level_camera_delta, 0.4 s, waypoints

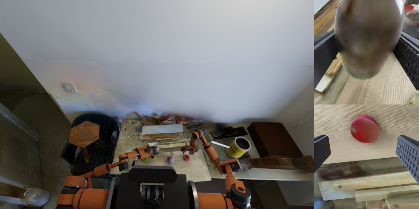R 281 1196 481, 1 100 0, -100 1 4, 71. L 1 1157 491, 72 58 39, 48 0 -88, 55. Camera 1319, 1 75 66, 100 -1 0

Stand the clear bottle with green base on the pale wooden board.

R500500500500500500502 L500595499500500500460
